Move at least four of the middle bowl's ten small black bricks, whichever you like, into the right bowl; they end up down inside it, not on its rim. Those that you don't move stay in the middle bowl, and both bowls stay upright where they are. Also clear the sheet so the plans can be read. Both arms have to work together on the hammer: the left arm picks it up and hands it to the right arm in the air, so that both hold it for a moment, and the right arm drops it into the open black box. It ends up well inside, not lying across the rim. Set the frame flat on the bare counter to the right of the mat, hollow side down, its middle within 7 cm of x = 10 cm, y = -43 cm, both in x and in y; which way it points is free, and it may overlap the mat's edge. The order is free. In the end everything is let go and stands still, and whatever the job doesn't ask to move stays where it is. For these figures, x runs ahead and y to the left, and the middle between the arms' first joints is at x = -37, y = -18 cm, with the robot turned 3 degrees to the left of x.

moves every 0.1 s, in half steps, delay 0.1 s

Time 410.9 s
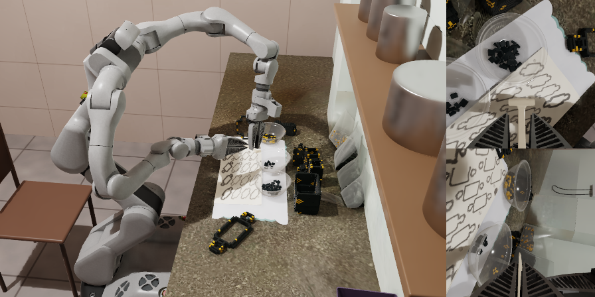C534 R525780665583529548519405525004e396752562 L532777656487595472434471431027e491655722

L534500543518476489500e492466487
R521500482505508505500 L539514544520474486500e492466481
R541498466512514510500 L549506532519476484500
R553500454515520516500 L540516531518478487500
R554502451515522518500 L534522530516480487500
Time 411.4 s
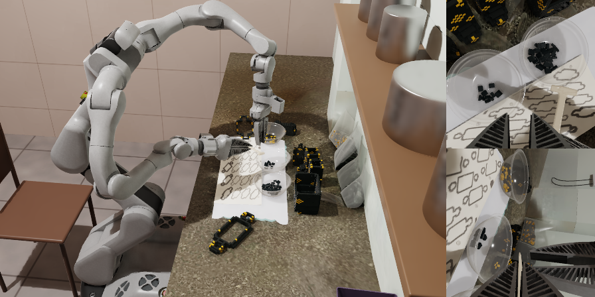C534 R531779661584531545525405519004e397753563 L541779667501599486448489416027e489650720

R544500461515518514500 L522520522511484492500
R542500464515516514500 L518536519509488494500
R549502456515518518500 L516556521509490494500
R545500459513518516500 L508558519508492497500
R546500461515518514500 L500552510
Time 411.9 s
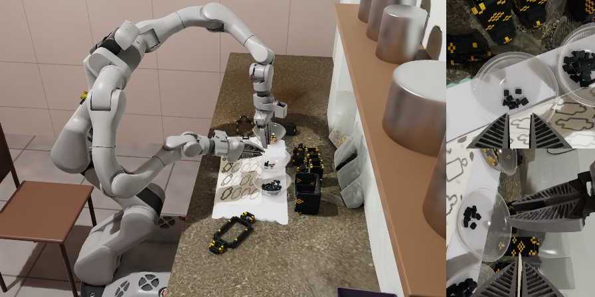C534 R543779650586537536539408502004e403755568 L548788674510599497458502409027e491652717

R551502456517520515500 L497550507
R544502461515516514500 L497542507e508532509
R544502461515516516500 L494524503e504520511
R551504456515520518500e538508540 L492510503
R546500463513518514500e534506539 L494502503
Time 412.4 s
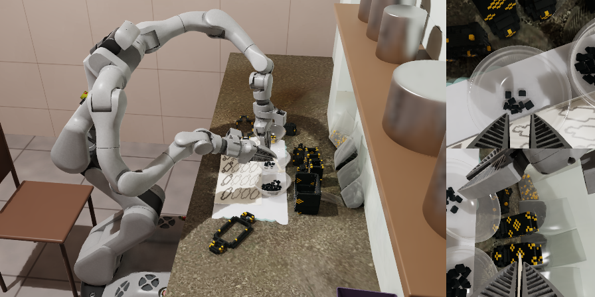C534 R557779638586544526550415482004e411757575 L548797675510599498459503409027e493658717

R543502468515516516500 L496500501
R549502458517518517500 L496500501
R544498463515518514500 L496500501
R543500466515518514500 L496500501
R549500458517518517500
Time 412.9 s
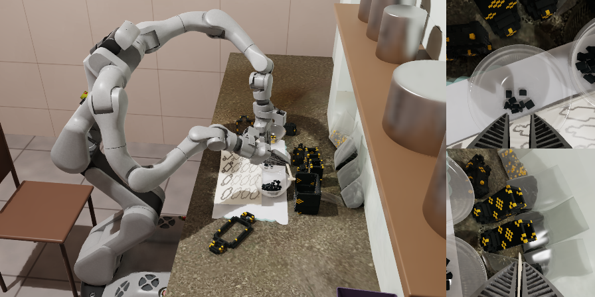C534 R567779630584551520555424466004e421757582 L548797675510599498459502409027e493658717

R544498463515516516500
R544498465515516514500
R550500460517520517500
R543498466515518514500
R542510472514514512500
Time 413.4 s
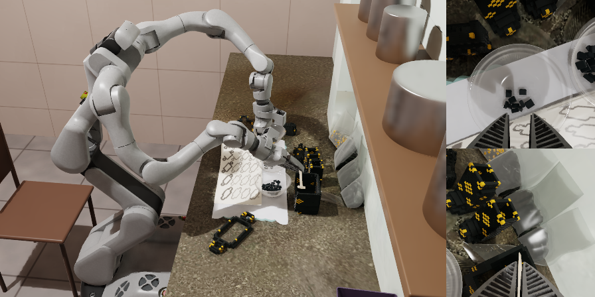C534 R579778619579559515557437448004e434753588 L548797675510599498459502409027e493658717

R541528470515514514500
R527520481510510508500
R512526498505504503500
R504540501
R501544504
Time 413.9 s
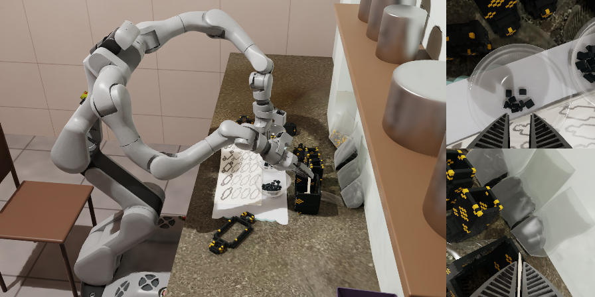C534 R587783613577563513556444438004e442749592 L548797675510599498459502409027e493658717

R495534505
R495530505
R497528505
R495528505
R495524505
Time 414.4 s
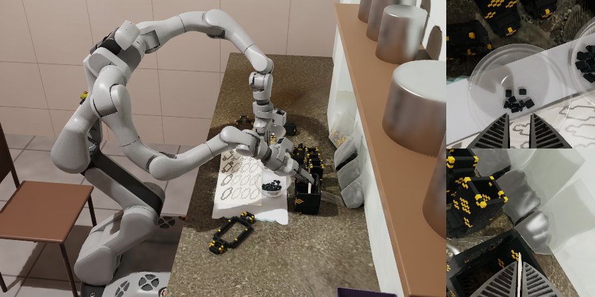C534 R588789613577563513556445438004e441750593 L548797675510599498459502409027e493658717

R495522505
R495520505
R495518505
R494518503
R494516503
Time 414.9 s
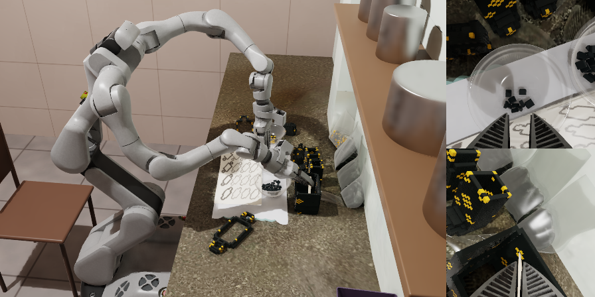C534 R588792613576563513556445438004e440750594 L548797675510599498459502409027e493658717

R493514505
R493512505501500504522
R495510505501500504522
R494506503502500502514
R494506503
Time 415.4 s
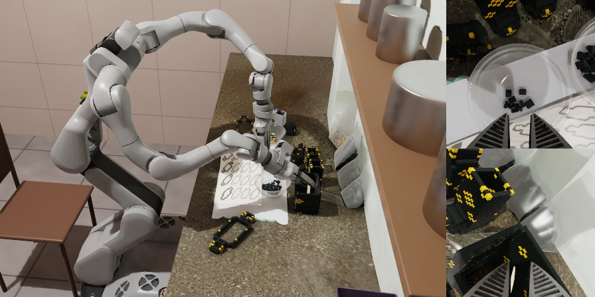C534 R588794613576564513556445438023e440750594 L548797675510599498459502409027e493658717

R494506503
R496506503
R496504503
R498504500
hold
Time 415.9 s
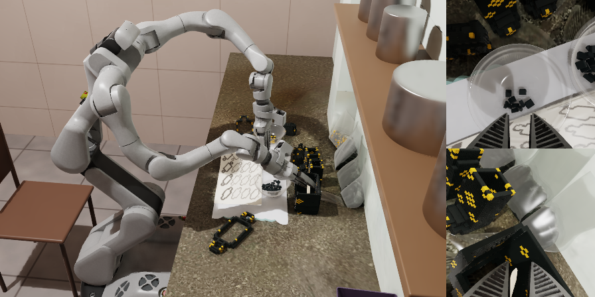C534 R587794613576564513557446438024e440751594 L548797675510599498459502409027e493659717

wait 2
R481484497 L507514495500500502495
R462468493 L515526491501500504495
R448460483 L518530489501502504495
R442460482500504500500 L516530489501502504495
R444460482 L514528489
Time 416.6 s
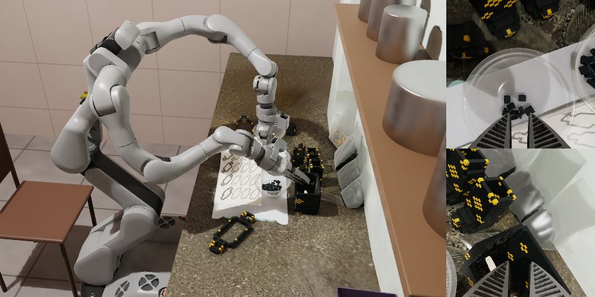C534 R580787612576563514556446437024e435753591 L551801674507600498459501409021e494663711

R445464476508508499527 L514528489503502504500
R447464465514514497527 L516530489
R447470465514516499514 L514530487503502504500
R450472460516518499500 L508526490
R451472452520522496500 L505522493
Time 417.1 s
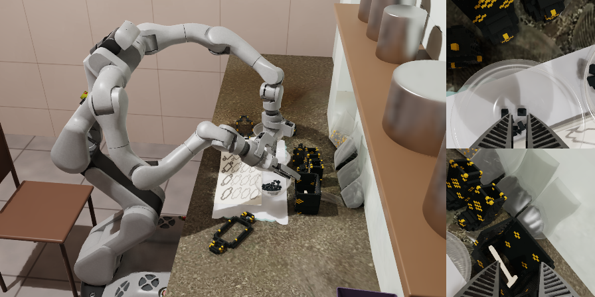C534 R567777605579561512549452427048e425756588 L554808672505600499459501409018e495671701

R462484468516516497500e459512534 L504514497
R462486470518516497500e461510542 L502514500500502502500
R457476467522520496500 L504518499
R464482472516516497500 L502516500
R463482466516516499500 L500514500
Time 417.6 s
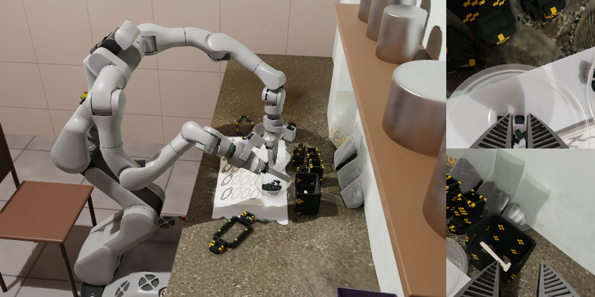C534 R558771596582556509534463414048e416759595 L555812671503600499458500409018e495676695

R457474455522522496500e473500552 L501514504
R466480472516516497500e478498557 L501512504
R471488485514512499500 L502508502
R473480476516514497500 L504506501
R480488479510510498500 L507504503500500498495
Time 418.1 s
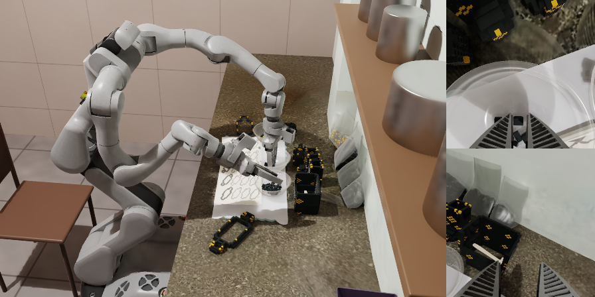C534 R550765587585553505521475405048e411759604 L554814671503600499458500409018e495678694

R491498494e497498519 L507502503500500498495
R497502496e501498514 L507500503502500498495e499500492
L506500501502500498495e498500490
L507496495500502498495
L504498497500500500495
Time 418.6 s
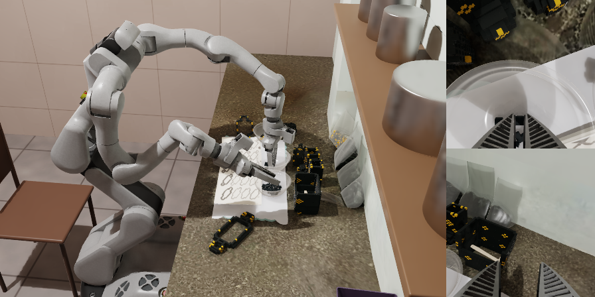C534 R548764586585552504518478404048e410758607 L555815671503600500458501409011e495678693

L504500501500500500495
L498502502500500500495
L496480503500500500509
L503454495500498498500
L504444479496496491500
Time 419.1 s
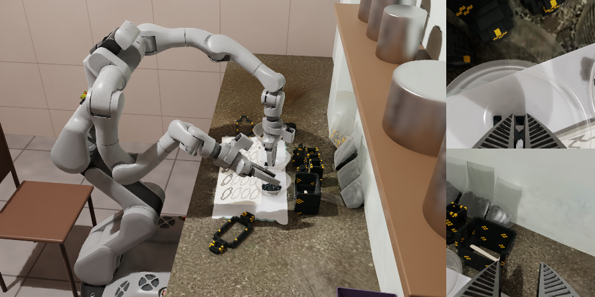C534 R548764586585552504518478404048e410758607 L554812671503600500458501409011e495676695

Re503494528 L504450467494496489500
Re504492532 L505458473494496489500
R501500508 L506466477496496491500
L503476483497496494500
L503480485497498494500e498490525
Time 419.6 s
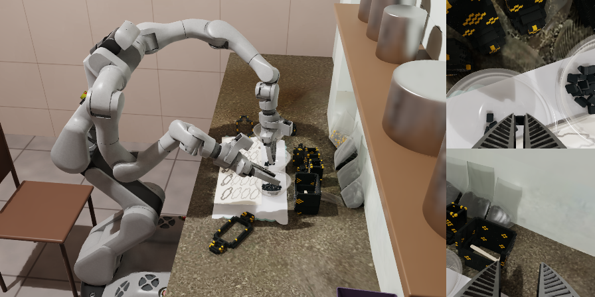C534 R548764586585552504518478404048e410757610 L554802665511599497460502408011e495665704

L503482485497498494500e498492525
L501490492
L501490492497498496500
L504488489
Re500496512 L504488491497496496500
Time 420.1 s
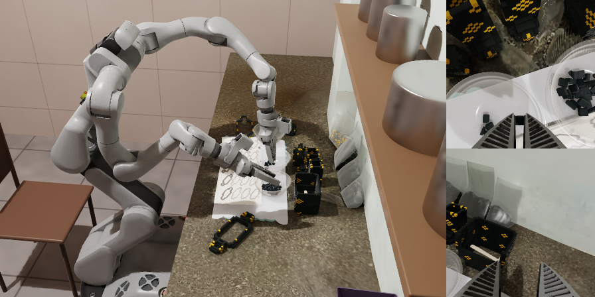C534 R548764586585553504518478404048e410757611 L554799662514599496461502408011e494663708

Re500496512 L502490491
L502490491
L502492491
L503494493
L503496493
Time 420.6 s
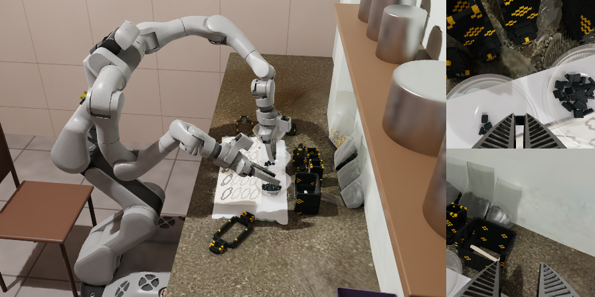C534 R548764586585552504518478404048e410757612 L554797661516599495463502407011e494662709

L501498496
L502498498
L502498498
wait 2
L497500470495500495500
L491500441493500493500
L485502430493500493500
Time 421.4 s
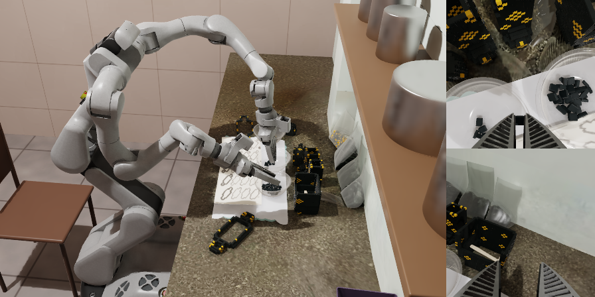C534 R548764586585552504518478404048e410757612 L554797657518598493463500407011e494661709

L483506428493500493500
L478506427493500495500
L485506454e504516497
L488522459498502498500e506530489
L488544457
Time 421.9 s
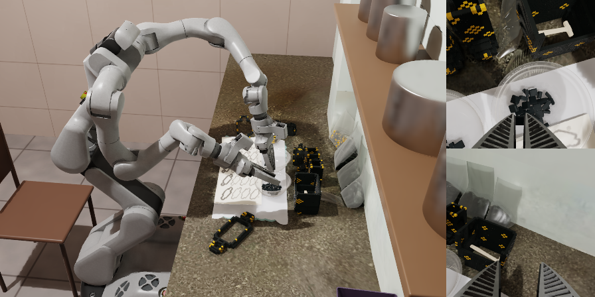C534 R548764586585552504518478404048e410757612 L551797640523597488463497407011e495664706

L489534463
L492534465
L495544460
L495532470500500500518
L496514487498500500518
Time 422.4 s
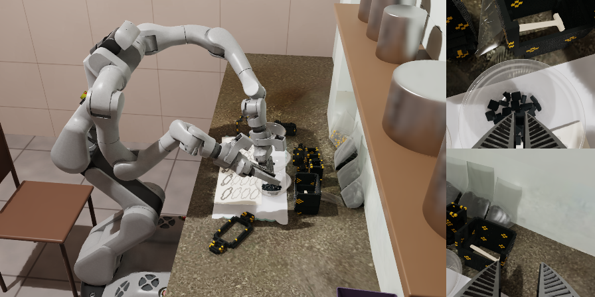C534 R548764586585552504518478404048e410757612 L550806632523597488463497407014e495671699

L500502498498500500511
hold
hold
hold
hold
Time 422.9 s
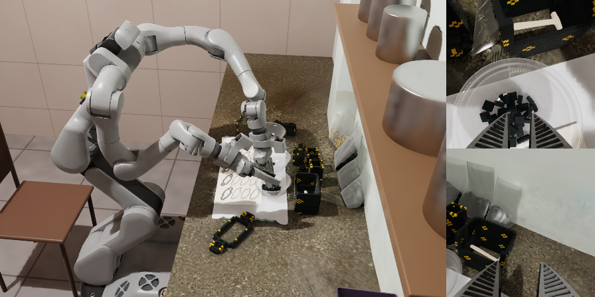C534 R548764586585552504518478404048e410757612 L550806631523597487463496407027e495671699

L501482518
L503462536
L504456556502500500500
L502460569504500501500
L501464573505500503500
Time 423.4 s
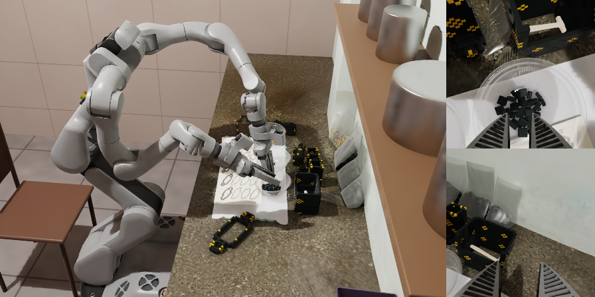C534 R548764586585552504518478404048e410757612 L549800638522597487463496407027e495667706

L500478575505500505500e495486550
L494492578505500507500e496496545
L490500581508498509500
L493500552505500505500
L495498550505500505500
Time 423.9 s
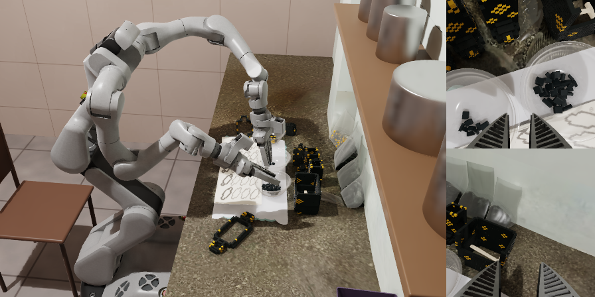C534 R548764586585552504518478404048e410757612 L549797655518598491463498407027e494663716

L491500561505500507500
L495500562505500507500
L497498551505500505500
L498498535
L499500529
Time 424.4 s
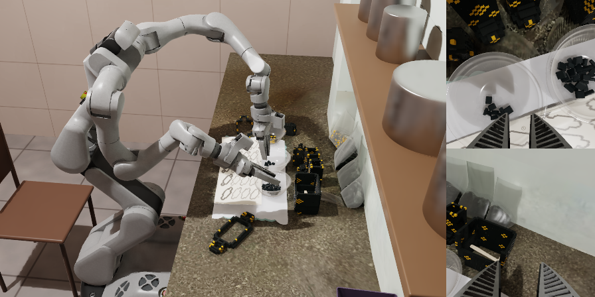C534 R548764586585552504518478404048e410757612 L547796667513599495463500407027e493662720

L495500527503500504500
L494500525
L498500521e498506511
L497502519502500502500e498508513
L495502517
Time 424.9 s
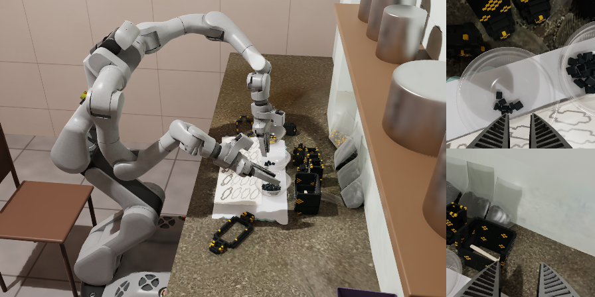C534 R548764586585552504518478404048e410757612 L547796671512599496463500407027e492661723

L495502517
L497500517502500502500
L497500515
L500500512
L500500510
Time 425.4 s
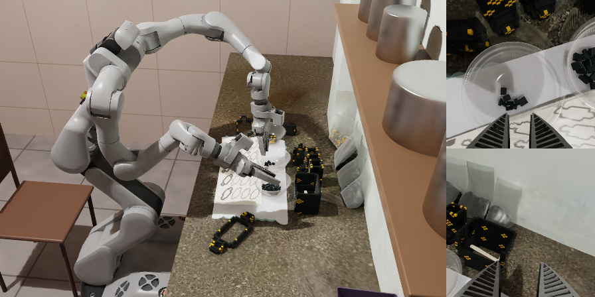C534 R548764586585552504518478404048e410757612 L546796674511599496463501407027e492662724

L499502508
L499502506
L497502507
L497502507
L497502507
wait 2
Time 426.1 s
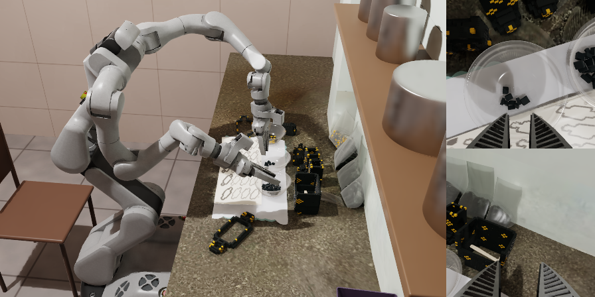C534 R548764586585552504518478404048e410757612 L546796675511599497463501407027e492663723

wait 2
L517518503502500502495
L536536508503500504495
L543550504501500506495
L545554502501500506495
L530542499501500504495
L513536494
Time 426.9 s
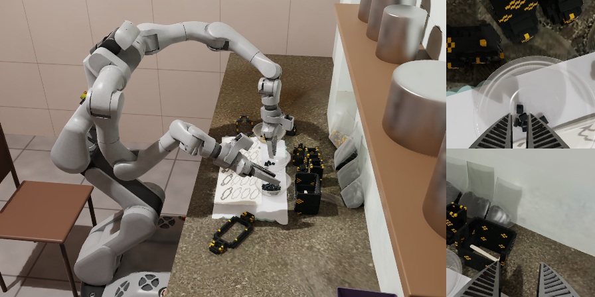C534 R548764586585553504518478404048e410757612 L556805678508600499463502407018e495670712

L511534494
L505534493
L499532494
L499522496
L501512496
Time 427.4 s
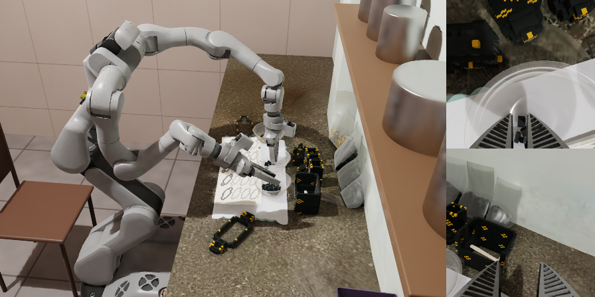C534 R548764586585553504518478404048e410757612 L558813678507600499463501407018e496677706

L501506494500500500495
L501504496500500500495
L501502496500500500495
L500502498500500500495
L497502496500500500495
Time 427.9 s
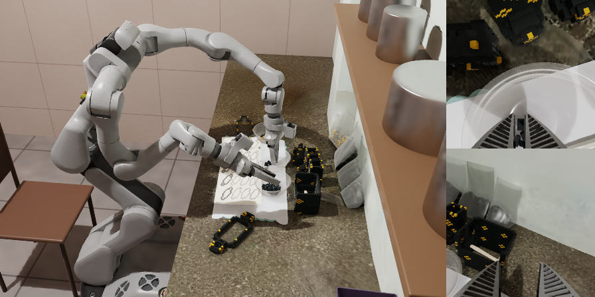C534 R548764586585553504518478404048e410757612 L559814678507600499463502407010e496678704

L497502496500500500495
L499500496500500500495
L502500498500500500495
L499476492500502498509
L496452487500506498500
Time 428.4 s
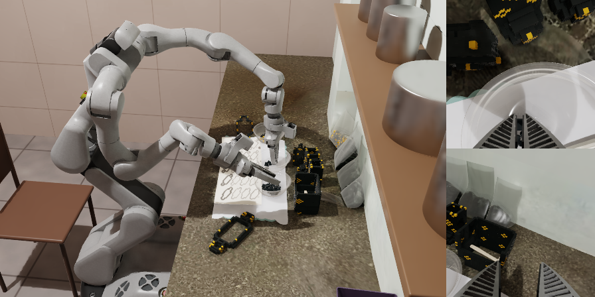C534 R548764586585553504518478404048e410757612 L558813678507600499463502407007e496677705

L501430463496518491500
L496424444497528484500
L498434445497526484500
L502446455498520488500
L506468479499510492500
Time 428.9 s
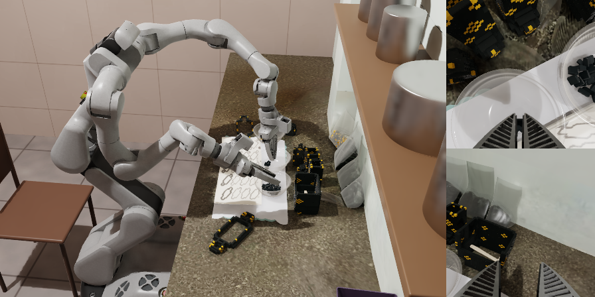C534 R548764586585553504518478404048e410757612 L555800667514599496447504415007e495666713

L509484492e498498511
L510494500
hold
L501500504
L503498504
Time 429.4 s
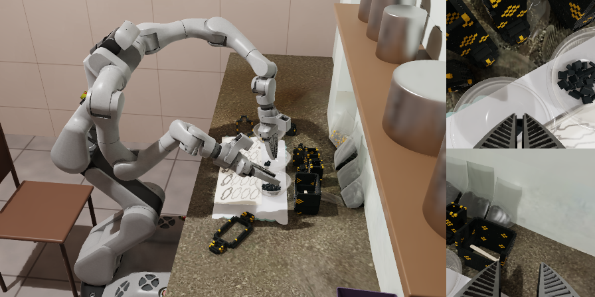C534 R548764586585553504518478404049e410757612 L555797665516599494445504417007e494664714

L503498504
hold
hold
hold
L500498476499508496500
L499498451499516492500
